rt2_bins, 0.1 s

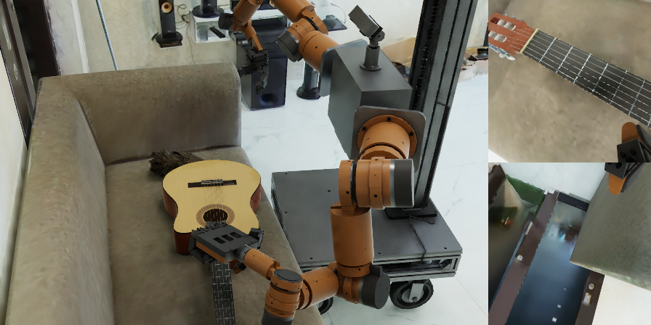R 289 -619 251, 91 20 -35, 6 -93 -37, 150, tips -94 -46 167, -184 -207 116, -160 -231 112, -37 -90 43, -19 -109 34. L 442 422 138, 2 1 -100, 95 -31 2, 105, tips -94 61 159, -143 171 147, -119 193 145, -37 91 42, -18 109 35. Camera 501 1559 1279, -9 -82 -56, -99 11 0

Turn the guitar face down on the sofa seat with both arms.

0 129 124 135 127 123 132 0 128 128 128 128 128 128 128 128 128 128 128 128 128 128 128 128 128 128 129 129 127 79 128 128 128 128 128 128 128 128 128 128 128 128 128 128 128
